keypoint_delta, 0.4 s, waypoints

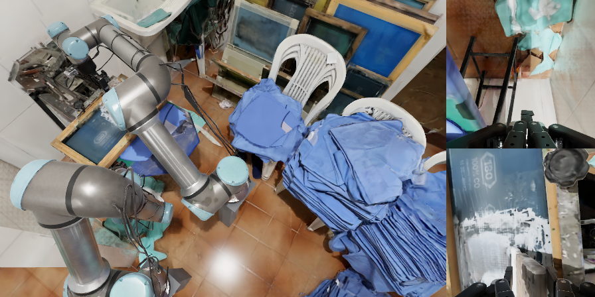R -565 972 766, 22 96 -17, -77 28 58, 44. L -517 1092 393, -60 70 38, -53 0 -85, 0. Camera 1081, 0 91 42, 100 0 0

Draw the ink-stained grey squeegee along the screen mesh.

R505496498495502503504499496 L500500500502500504498500496
